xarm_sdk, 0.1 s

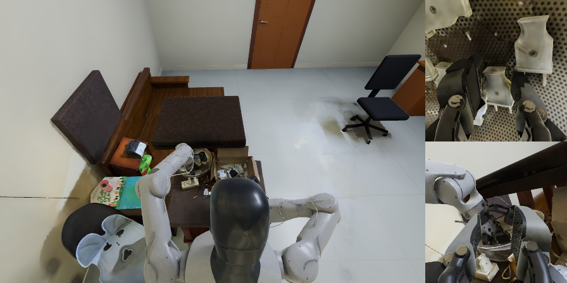R 431 -31 207, 73 55 41, 69 -64 -36, 31. L 574 205 23, 20 -8 -98, -92 -36 -16, 27. Camera -107 54 1078, 66 1 -75, -1 -100 -2
right.set_servo_cartesian([431.0, -31.4, 206.7, -40.9, -57.1, -96.8])
right.set_gripper_position(219)
left.set_servo_cartesian([573.6, 205.0, 23.5, -170.8, -8.1, -70.2])
left.set_gripper_position(191)

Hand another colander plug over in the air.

right.set_servo_cartesian([431.0, -31.5, 206.5, -40.9, -57.1, -96.8])
right.set_gripper_position(221)
left.set_servo_cartesian([569.4, 205.2, 33.7, -169.2, -2.2, -69.3])
left.set_gripper_position(34)
